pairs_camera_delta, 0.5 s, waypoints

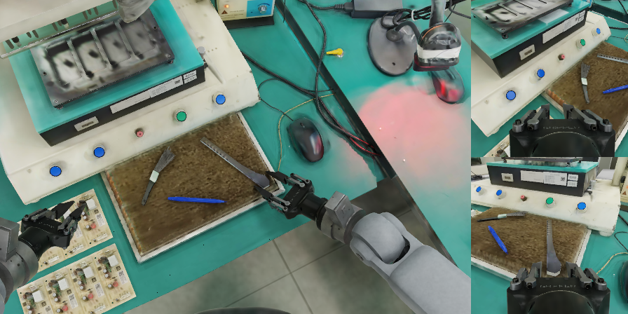R 63 53 1057, -69 -35 64, 63 -72 28, 42. L -313 96 921, 22 -36 91, 95 30 -11, 23. Camera 1037, 0 -36 -93

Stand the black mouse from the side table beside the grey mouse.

R: position x=+27 y=-23 z=-26 rotation rx=-3.1 ry=+4.0 rz=+3.4 grip=+13 | L: position x=+0 y=+1 z=+0 rotation rx=+0.0 ry=+0.0 rz=-0.8 grip=+1
